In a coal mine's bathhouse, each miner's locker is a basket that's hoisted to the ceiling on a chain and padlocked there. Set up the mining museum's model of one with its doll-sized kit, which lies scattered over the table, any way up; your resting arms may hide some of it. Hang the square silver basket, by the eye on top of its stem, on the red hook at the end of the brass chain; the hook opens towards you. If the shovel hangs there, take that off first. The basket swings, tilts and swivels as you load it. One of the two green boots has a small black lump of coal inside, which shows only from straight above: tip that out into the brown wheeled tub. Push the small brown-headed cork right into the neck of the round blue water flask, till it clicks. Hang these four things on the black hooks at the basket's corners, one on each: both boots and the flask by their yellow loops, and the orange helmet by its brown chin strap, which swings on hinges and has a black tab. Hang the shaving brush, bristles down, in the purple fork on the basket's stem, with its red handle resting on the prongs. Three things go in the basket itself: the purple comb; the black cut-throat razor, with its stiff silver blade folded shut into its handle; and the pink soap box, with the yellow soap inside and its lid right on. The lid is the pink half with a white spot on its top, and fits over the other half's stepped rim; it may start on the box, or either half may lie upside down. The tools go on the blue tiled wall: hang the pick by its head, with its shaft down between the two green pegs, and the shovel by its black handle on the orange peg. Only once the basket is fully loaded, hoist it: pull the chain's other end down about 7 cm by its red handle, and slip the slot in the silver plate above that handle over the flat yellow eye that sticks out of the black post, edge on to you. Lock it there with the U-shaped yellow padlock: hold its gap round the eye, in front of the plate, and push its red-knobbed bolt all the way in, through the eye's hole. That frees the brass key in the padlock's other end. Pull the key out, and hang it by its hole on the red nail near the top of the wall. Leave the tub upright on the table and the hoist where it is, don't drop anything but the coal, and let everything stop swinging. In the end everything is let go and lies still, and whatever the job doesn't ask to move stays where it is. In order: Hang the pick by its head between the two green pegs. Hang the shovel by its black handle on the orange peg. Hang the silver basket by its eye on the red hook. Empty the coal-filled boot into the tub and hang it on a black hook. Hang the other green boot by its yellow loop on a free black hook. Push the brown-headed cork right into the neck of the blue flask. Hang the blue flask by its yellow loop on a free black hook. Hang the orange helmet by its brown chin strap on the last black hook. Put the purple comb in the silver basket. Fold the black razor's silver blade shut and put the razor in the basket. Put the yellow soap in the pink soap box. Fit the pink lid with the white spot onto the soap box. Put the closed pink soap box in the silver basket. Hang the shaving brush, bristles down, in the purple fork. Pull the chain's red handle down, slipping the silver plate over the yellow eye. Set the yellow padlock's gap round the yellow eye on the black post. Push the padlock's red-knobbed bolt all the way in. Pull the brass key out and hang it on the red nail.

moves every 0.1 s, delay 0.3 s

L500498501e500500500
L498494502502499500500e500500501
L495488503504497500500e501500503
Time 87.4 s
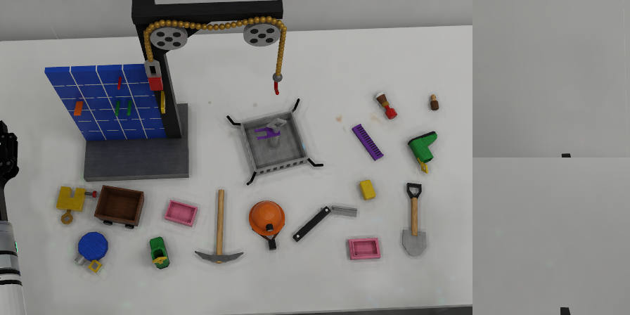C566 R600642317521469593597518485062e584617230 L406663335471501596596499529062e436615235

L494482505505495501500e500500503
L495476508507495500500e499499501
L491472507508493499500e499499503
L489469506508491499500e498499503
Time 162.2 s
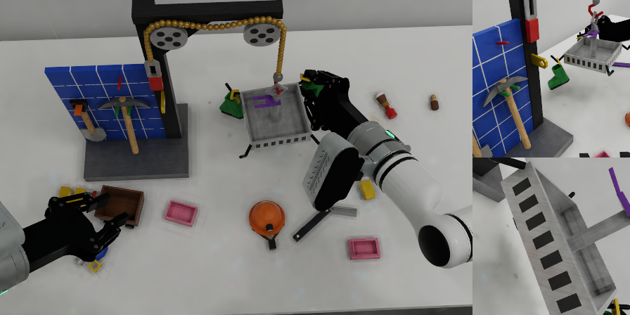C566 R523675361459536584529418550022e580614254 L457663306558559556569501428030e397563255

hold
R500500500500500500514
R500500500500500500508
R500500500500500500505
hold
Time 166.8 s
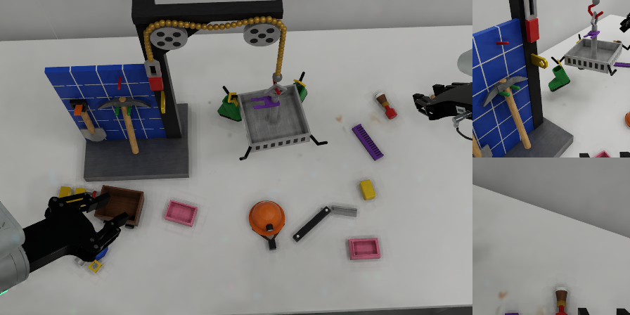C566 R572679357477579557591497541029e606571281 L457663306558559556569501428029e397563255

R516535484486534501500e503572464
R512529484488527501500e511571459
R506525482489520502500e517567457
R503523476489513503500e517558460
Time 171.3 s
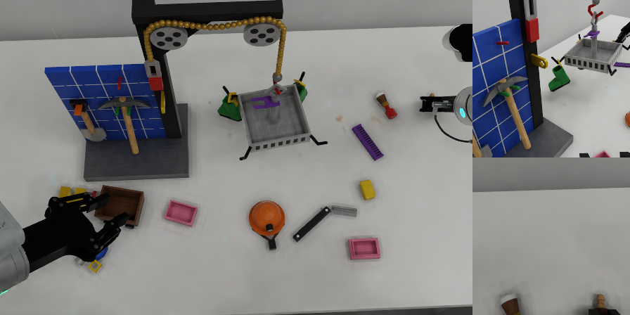C566 R580696361501588547600500498011e591591280 L457663306558559556569501428029e397563255

R501501499
hold
hold
R501492493 L499503499504509511524
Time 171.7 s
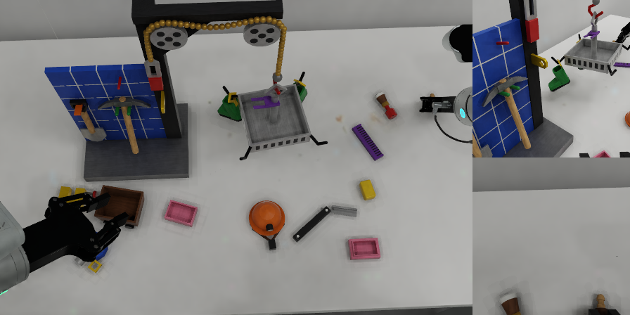C566 R580696361501588547600500498011e591591280 L457663306558559556569501428029e397563255

R501482488 L498506498508518522524
R502472485502495500490 L497505500509522526516
R501467483503491501490 L497505500508523525500
R498472474505485502490 L496505500507525524500
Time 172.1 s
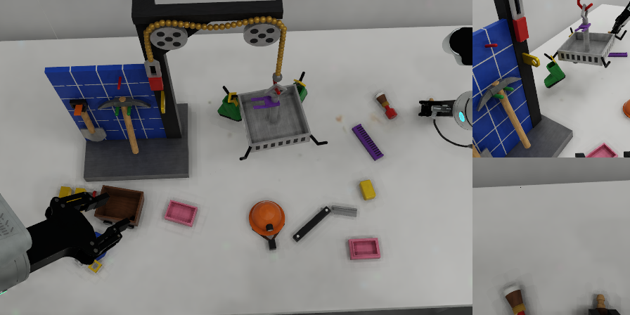C566 R579695358500589546600501496011e595589279 L457664305556563553561511422044e397561256

R494475471507481504490 L497505500506526523500
R492478467508480505490 L496505502506527522500
R491476468509480505490 L497506501505527521500
R490476467510480505490 L496507502504529521500
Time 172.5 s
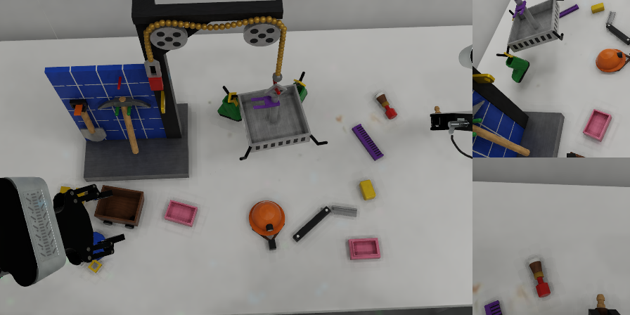C566 R576685347490587548599504513011e611582272 L456667305547578542521537409053e400554261

R489476467511480505490 L498506502502530519500
R489476466512481505490 L497506505502532519500
R488476466512481505490 L495508505502533518500
R487477466513481505490 L496508504500534516500
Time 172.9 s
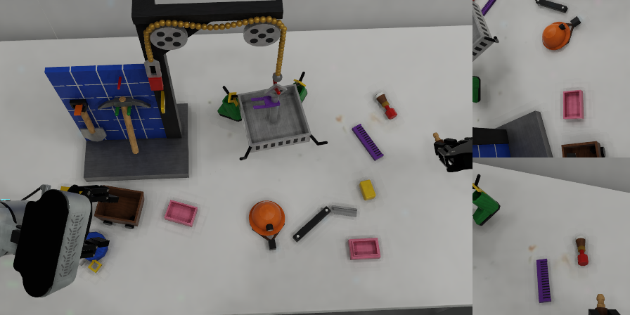C566 R572677332469580552590508542011e623575259 L453670304536589530472541413053e406548269

R487477466514482505490 L491510498496530515500e505515505
R488480470512485505490 L491511497495530514500
R491484475510488504490 L495510501496532513500
R494489489506493503490 L497509502495532511500
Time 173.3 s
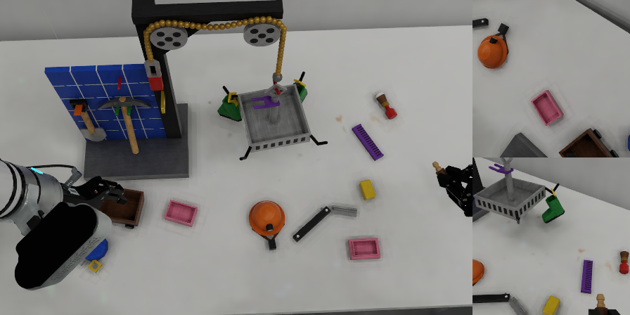C566 R567669318449568553575504566011e629570248 L451673307523596517425529441053e410550272

R498495497502497501490 L498509500493534511500
R499495502e500501496 L498509500492533510500
R498495502e500501496 L499510500491534508500
R497497502 L499510500490533507500
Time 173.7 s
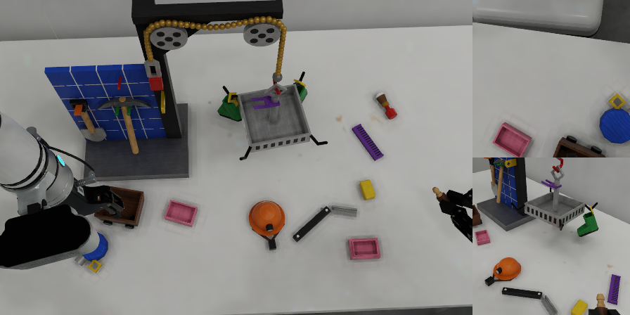C566 R565665309439560552565501576011e630570242 L447676307510600502402510483053e417555278

R496497502 L499510500489532506500
R497497502 L502506499493519503500
R499498501 L504503498497504501500
R499498501 L502501498
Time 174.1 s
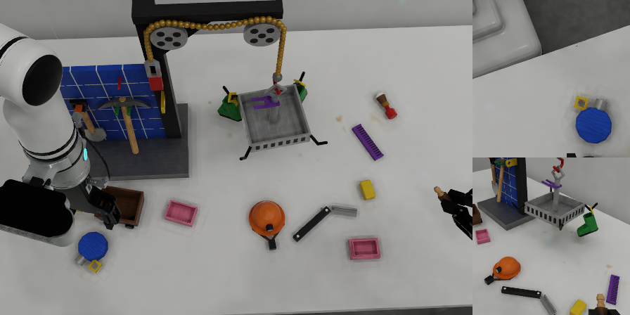C566 R565664309439560552565500576011e631570242 L445680308495599488405499532053e428563283

hold
hold
hold
hold
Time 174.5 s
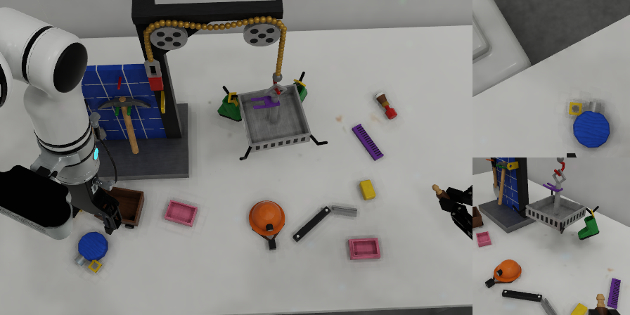C566 R565664309438559552564500577011e631570242 L445681307492598484409499541053e433567284

L498508495
L495516490
L492520486
L493519487
L495515490
L497513492
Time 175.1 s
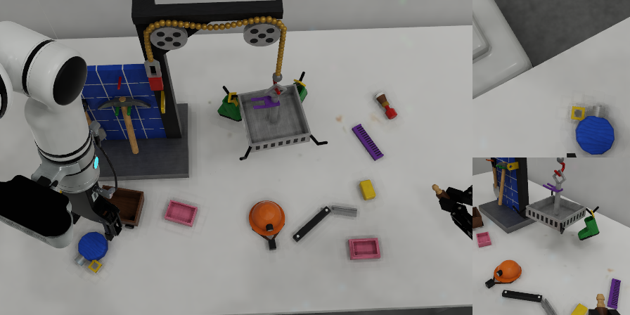C566 R565664309438559552564500577011e631570242 L444685305492598484409500541053e433569284

L497512494
L497511496
L497508498
L498507498
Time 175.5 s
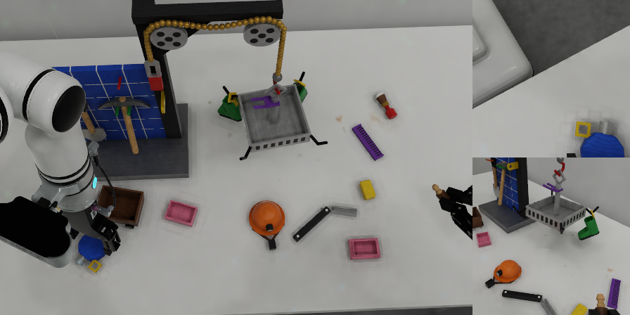C566 R565664309438559552564500577011e631570242 L443690302493598484409500541053e432572282

L497507498
L497508498
L497508499
L498505499
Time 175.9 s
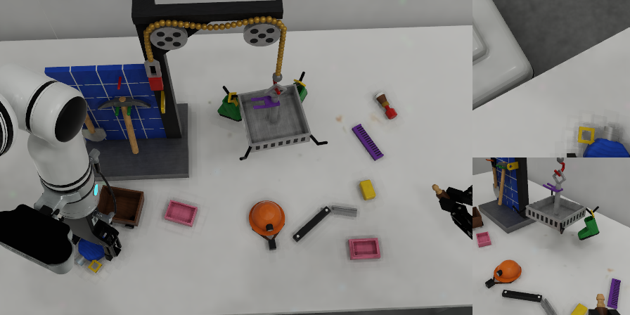C566 R565664309438559552564500577011e631570242 L443694301493598484409500541053e432575282

L499502500
L498501500500500500476
L498501500500500500476
L498500500500500500485
